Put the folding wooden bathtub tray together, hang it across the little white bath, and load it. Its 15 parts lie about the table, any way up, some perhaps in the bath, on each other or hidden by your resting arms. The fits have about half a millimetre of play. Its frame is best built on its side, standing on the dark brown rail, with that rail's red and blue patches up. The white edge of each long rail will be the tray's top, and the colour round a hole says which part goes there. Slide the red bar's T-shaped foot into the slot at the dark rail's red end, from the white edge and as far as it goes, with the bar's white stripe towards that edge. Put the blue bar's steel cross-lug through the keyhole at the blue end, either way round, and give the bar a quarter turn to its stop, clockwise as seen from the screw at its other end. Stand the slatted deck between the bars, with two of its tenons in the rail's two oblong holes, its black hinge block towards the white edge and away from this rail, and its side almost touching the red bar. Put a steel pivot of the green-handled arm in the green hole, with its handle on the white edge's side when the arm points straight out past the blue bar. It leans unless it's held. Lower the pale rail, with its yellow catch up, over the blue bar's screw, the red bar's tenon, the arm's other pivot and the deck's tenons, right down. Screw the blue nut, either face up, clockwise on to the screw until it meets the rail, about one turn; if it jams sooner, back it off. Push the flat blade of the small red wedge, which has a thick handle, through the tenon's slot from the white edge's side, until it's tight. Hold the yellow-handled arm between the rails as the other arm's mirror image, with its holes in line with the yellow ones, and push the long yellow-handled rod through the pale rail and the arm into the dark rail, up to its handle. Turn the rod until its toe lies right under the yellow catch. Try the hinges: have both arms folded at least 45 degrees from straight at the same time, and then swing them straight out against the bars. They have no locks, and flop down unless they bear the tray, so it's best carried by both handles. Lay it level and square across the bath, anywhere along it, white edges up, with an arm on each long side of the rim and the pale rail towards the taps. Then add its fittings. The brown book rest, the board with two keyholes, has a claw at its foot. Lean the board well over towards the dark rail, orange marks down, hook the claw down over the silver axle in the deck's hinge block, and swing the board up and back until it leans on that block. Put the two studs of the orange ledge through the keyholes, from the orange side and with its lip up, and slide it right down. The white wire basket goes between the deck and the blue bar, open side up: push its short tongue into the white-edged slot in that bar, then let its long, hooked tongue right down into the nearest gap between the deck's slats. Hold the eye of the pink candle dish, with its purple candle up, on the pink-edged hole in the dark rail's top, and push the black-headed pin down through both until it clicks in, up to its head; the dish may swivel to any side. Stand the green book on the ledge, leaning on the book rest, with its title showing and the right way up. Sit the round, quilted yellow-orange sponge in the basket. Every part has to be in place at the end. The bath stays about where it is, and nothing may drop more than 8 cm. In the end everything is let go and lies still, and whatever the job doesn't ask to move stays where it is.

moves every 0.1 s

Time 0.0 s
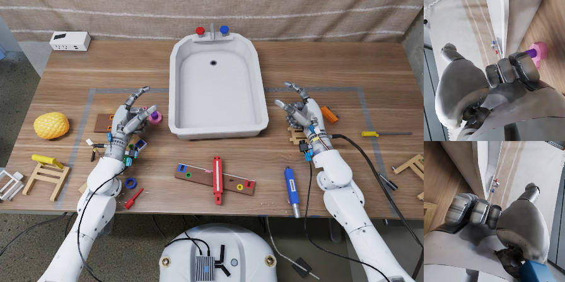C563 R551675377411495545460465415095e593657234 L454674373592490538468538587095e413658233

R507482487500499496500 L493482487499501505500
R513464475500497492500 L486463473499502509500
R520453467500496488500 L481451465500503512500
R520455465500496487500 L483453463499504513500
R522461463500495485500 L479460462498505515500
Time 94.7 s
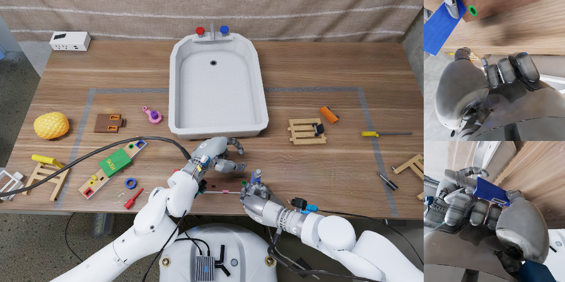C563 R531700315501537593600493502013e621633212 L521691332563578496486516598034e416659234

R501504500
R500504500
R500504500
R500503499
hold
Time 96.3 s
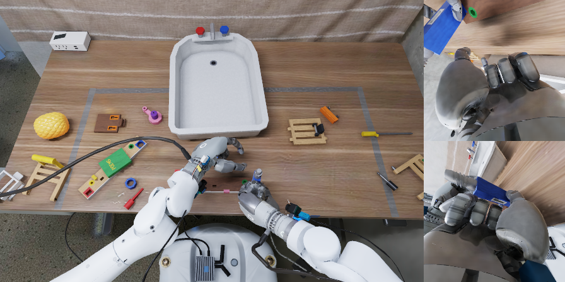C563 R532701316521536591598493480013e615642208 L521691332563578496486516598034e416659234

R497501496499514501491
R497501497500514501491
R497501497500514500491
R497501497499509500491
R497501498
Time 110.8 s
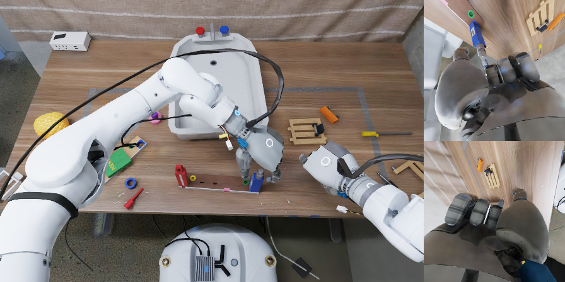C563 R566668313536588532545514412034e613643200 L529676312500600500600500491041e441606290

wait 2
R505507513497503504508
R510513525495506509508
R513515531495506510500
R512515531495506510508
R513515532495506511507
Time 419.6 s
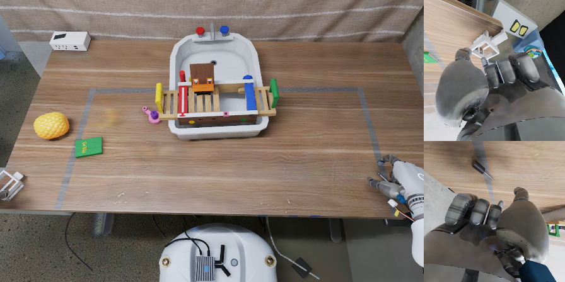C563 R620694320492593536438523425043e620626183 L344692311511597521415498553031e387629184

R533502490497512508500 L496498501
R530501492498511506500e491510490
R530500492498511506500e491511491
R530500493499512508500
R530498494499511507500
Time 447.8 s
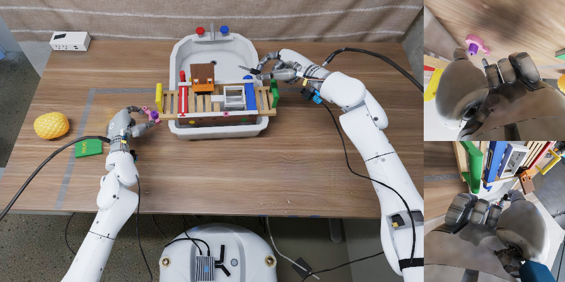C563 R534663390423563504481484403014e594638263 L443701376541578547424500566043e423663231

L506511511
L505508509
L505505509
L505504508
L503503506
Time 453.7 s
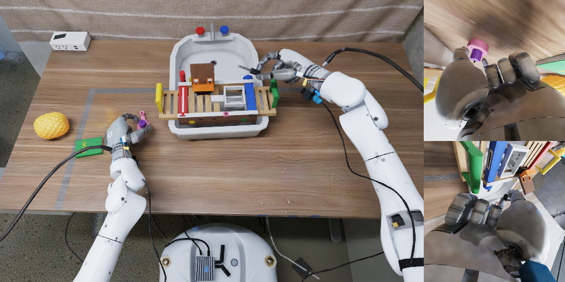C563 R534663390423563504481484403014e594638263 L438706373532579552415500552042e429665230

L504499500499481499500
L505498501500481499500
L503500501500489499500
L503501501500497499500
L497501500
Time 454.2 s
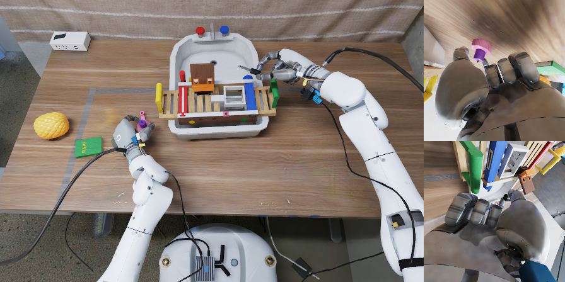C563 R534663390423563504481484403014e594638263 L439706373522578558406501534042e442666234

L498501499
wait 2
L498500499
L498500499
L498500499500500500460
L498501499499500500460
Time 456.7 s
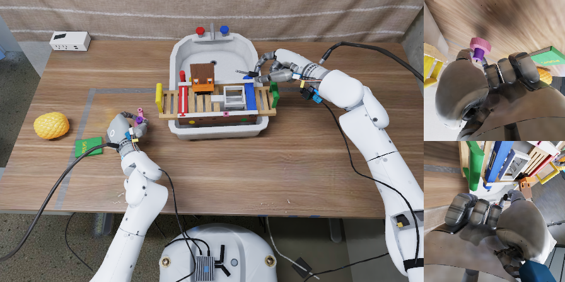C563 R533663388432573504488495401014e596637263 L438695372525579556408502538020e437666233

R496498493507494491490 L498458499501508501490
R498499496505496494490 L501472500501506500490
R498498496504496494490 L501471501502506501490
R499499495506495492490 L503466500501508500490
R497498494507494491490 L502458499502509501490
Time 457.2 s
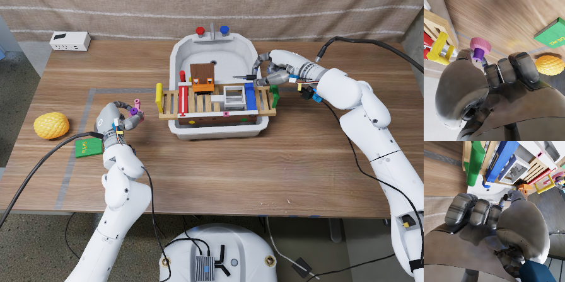C563 R531662385442581506497505400014e598635263 L439680370532579552413502550020e425663233

R498499496504496495490 L501468501502506501490e488496501
R498499496504496494490 L504470500501508500490e488495501
R498499495506495492490 L510467499501511499490
R496498493507494491490 L508458499502512501490
R498499495504496494490 L505471500502507501490
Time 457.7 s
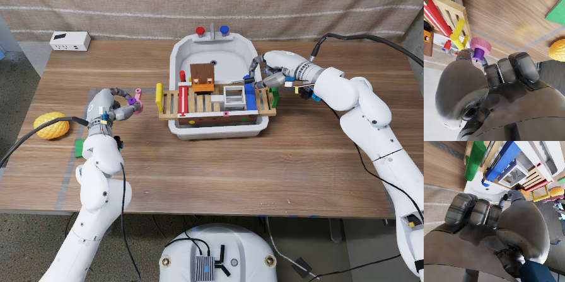C563 R529662383451587509506513401014e599634263 L441666369539579547422501563020e416659234

R498498495505495494490 L510474500502509501490
R498499494507494491490 L520473498501513500490
R497498494507494491490 L517471499501512501490
R496498493507494491490 L522476500502512501490
R496498493508493490490 L530482500502514501490e495495505
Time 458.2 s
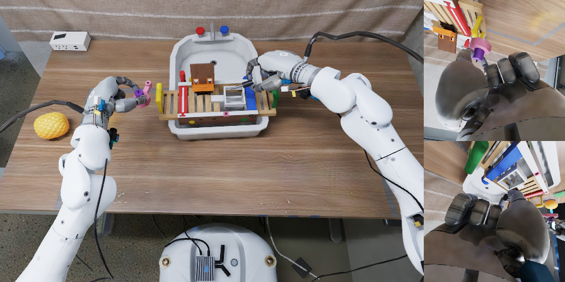C563 R528662380463592513517521404014e601632263 L449656368547579540435501576020e409655235

R496498493507494492490 L529486499501512500490
R497498494506495492490 L528492500501511500490
R497499494506494491490 L533497500501512500490
R496498493507493491490 L537502499500513501490
R498498496504496494490 L523502500500508501490
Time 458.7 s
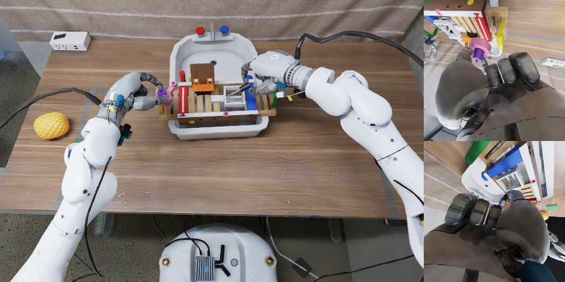C563 R526661377476595520531527409014e603630263 L466654366555579529453500588020e409654238

R498499496504497495490 L522504500501506500490
R498499495506495492490 L529508500500508500490
R496499493507494491490 L538511499500510500490
R497498495505496494490 L525507501500507500490
R498498495504496495490 L525508500500506500490
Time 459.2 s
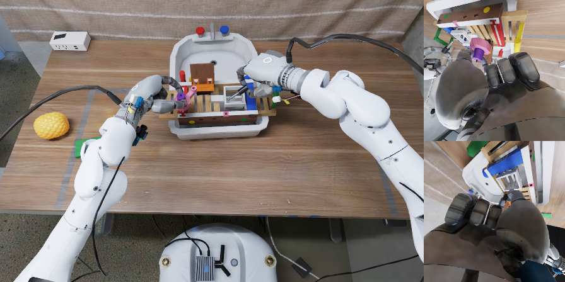C563 R524661375486595527542531414014e604628263 L479658365558579521465500594020e411654240

R498499495506495493490 L530510501501507500490
R497498494507494491490 L538513499501509500490
R497499495504496494490 L524510500500506500490
R497499494506495492490 L510503501
R497499492509492488490 L502499502
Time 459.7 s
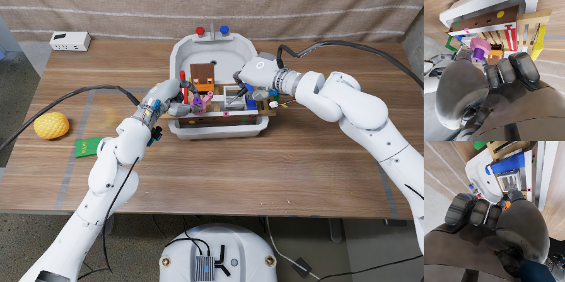C563 R523661373497593536554532422014e605627263 L490662364559579516473500596020e414655242

R493498488510490487490 L502498501
R493497489510490487490 L501498501
R493498489510491487490 L501498501
R493498489510491486490 L501498501
R494498488510490486490 L501498501
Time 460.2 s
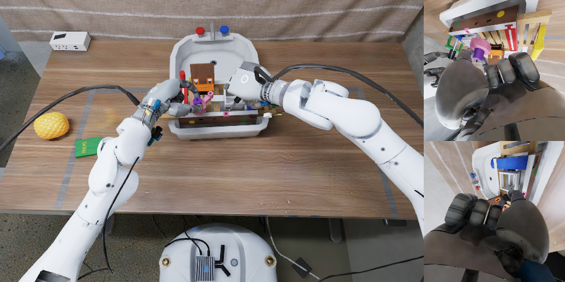C563 R520660368512584552573528438014e606624263 L490662364559579516473500596020e414655242

R494498489510490486490 L501498501
R494498489510491487490
R493498489510491487490
R494499488510490486490
R494498489510490486490
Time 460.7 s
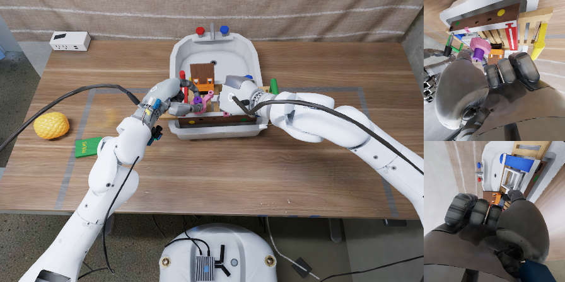C563 R516659363522569569588517455014e607622264 L490662365560579517474500596020e414655242

R495498490509492487490
R495499491508493489490
R495499492507494492490
R495499492506494492490
R496500492506494491490
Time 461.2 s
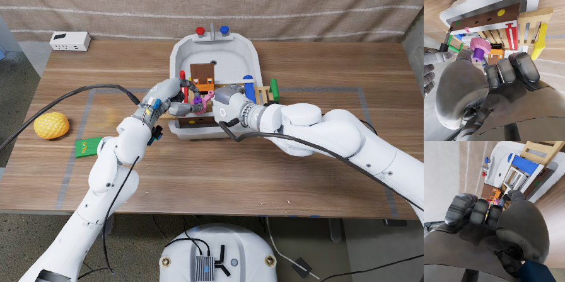C563 R514659360524557578594506466014e607621265 L490662365560579517474500596020e414655242

R496499493506494491490
R497499495504496495490
R498499497502498498490
hold
hold
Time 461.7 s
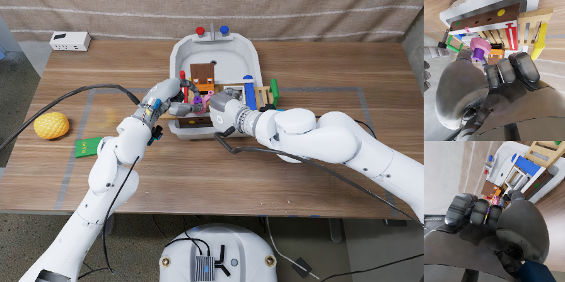C563 R513659358524551583596500472014e607620266 L490662365560579517474500596020e414654243

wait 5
R501498504500492501490 L503505500500508500490
R501496507500485501490 L506509500500516500490
R507494512500484500490 L502512503500518501490
R507492513500483501490 L501512505501518501490
R504494513500484501490 L502512504501518501490
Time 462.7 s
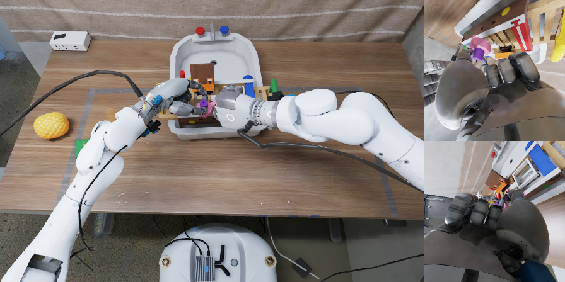C563 R512657360501551586600502497014e609615265 L494665364562578502499498600020e411650247

R503497514500486501490 L503513503500518500490
R499499512500488501490 L503513504500518500490
R497500510500490501490 L504513505500517501490
R494501509500491501490 L503512505500511501490
R494501509500491501490 L502510504499506500490
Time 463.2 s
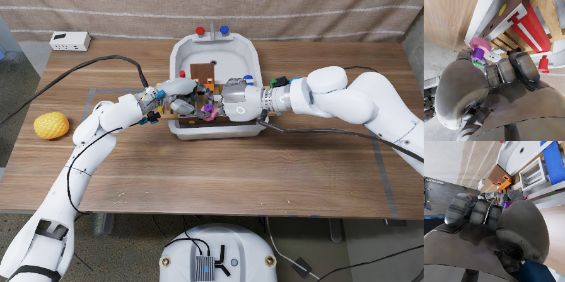C563 R513657364482550585598503519014e607612269 L497672364559579484529498596020e416643262

R496500506500495501490 L501506501
R497500506500495501490 L501505501
R495501506500493500490 L501505501
R496501506499495500490 L501506500
R496501504500497501490 L500503500
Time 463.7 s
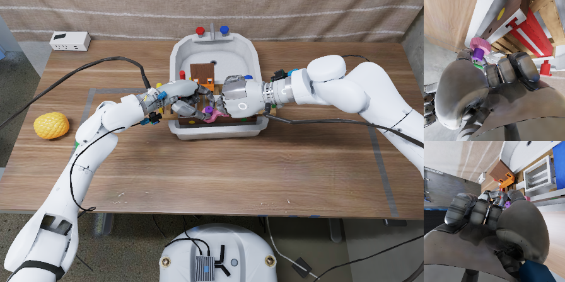C563 R511657367472550582595503531014e604610273 L497675365559579482531499595020e418642264

R497503504
R498506502
R498507500
R498506499
R499504499
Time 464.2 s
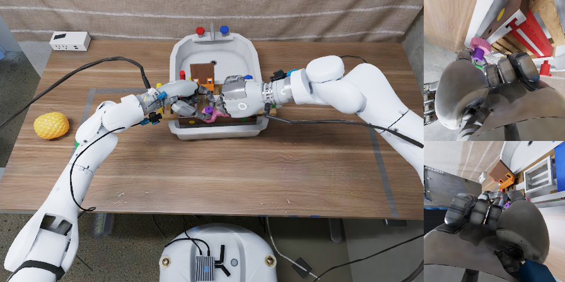C563 R511659368471550582595503531014e603611273 L497675365559579482531499595020e418642264

R499502499
R499502499
R499502500
R499502500
R499502500
R498501499
R498501499
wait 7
R500501501499499500490 L500501499
R500502501 L500501499
R501502502499500500490 L499502498500500501490
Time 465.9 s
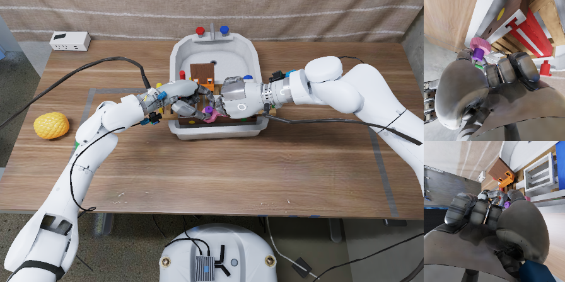C563 R510660368470551581595504532014e602611274 L497675365559578482531499595020e418642264

R501502501 L499503498
L499503498
L499503499
L499502499
L499502499
L499502499
L500502499
L500502499
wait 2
R500500501
R500502501
R500503501 L499501500500500501490
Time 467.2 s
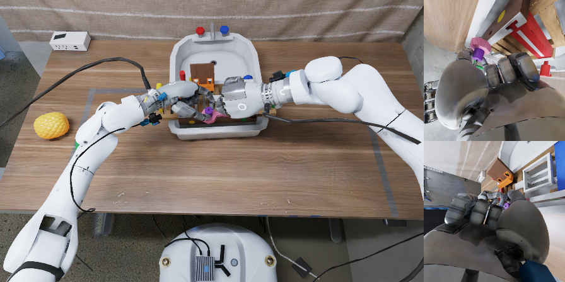C563 R510661368470551581595505532014e602612274 L497675364559579482531499595020e417642264

R500504500
R500505499
R500507499
R500509499
R500509499
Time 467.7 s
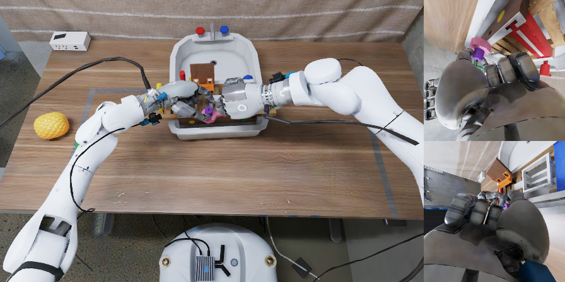C563 R510662369470550581595505532014e602612274 L497675364558579482531499595020e417642264

R500510498
R501511498
R500500500500500500490 L500500500
hold
hold
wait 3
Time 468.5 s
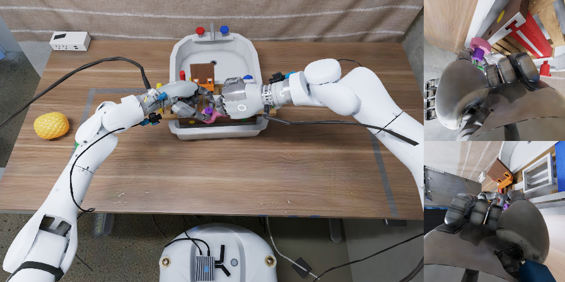C563 R510662369470550581595505532014e602612274 L497676364558579482531499595020e417642264

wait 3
R500500500
R499498500
R499497499499500499490
R499496499
R499496499
R499496499
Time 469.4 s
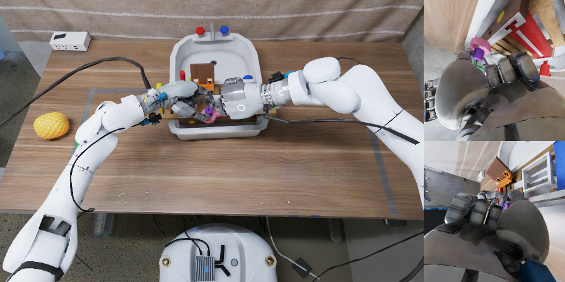C563 R510662368471551581595504532014e602612274 L497676364558579482531499595020e417642264

R499496499
R500497500
R501497501
R501497501
R501497501
R501497501
R501497501
R501497501
R500498501
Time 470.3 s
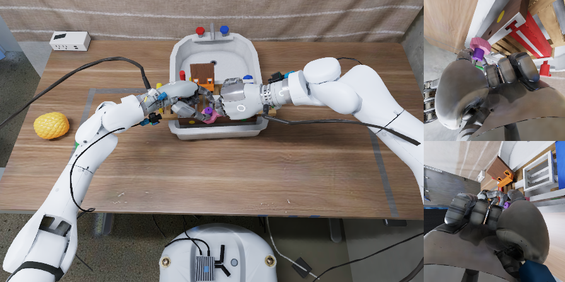C563 R510661368470551581595504532014e602612274 L497676364558579482531499595020e417642264

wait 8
R501500500
R501501500
hold
R500502500
R500503500
R500504499
R500504499
R500504499
R500504499
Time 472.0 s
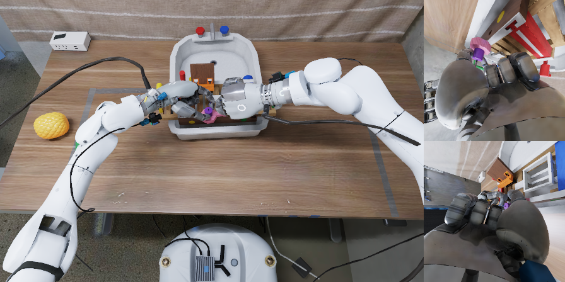C563 R510661368470550581595504532014e602612274 L497676364558579482531499595020e417642264

R500504499
R500505498
R500505498
R499504498
R500503499
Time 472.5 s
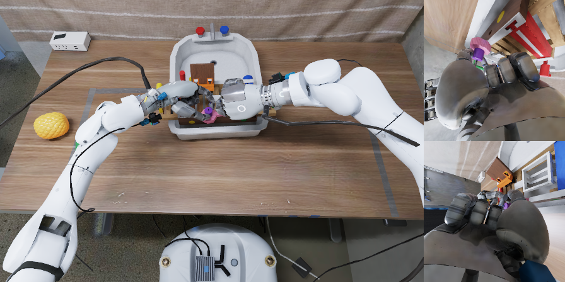C563 R510662368471550581595504532014e602612273 L497676364558579482531499595020e417642264

R500503499
R499503499
R499502498
R499502498
R499502498
R499502498
R499502498
R499502498
R499502499
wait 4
R500501500
R500503500
R500504500
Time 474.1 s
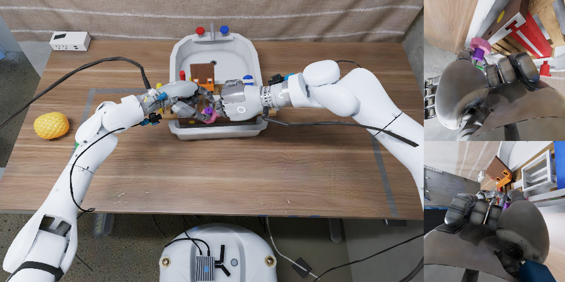C563 R510663368470551581595504532014e602613273 L497676364558579482531499595019e417642264

R500504500
R500504500
R500505500
R500505500
R500504499
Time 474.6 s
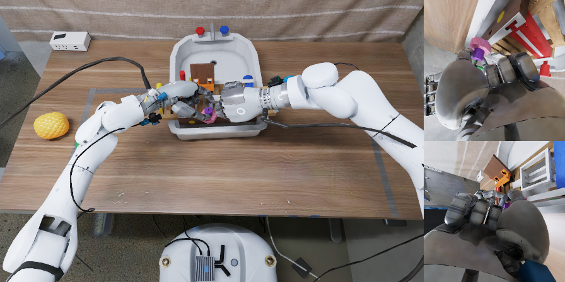C563 R510665368470551581595504532014e602613273 L497676364558579482531499595019e417642264

R500503499
R500503500
R501504500
R500504500
R500504500
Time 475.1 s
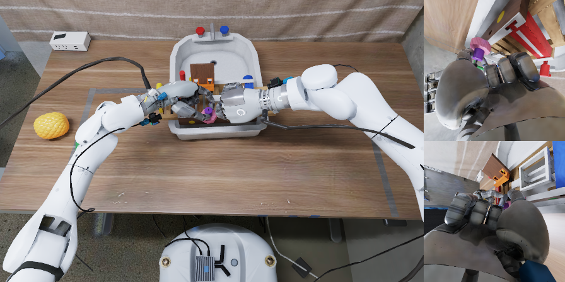C563 R510666368470551581595504532014e601614273 L497676364558579482531499595019e417642264

R500504500
R500503500
R500503499
R500502500
hold
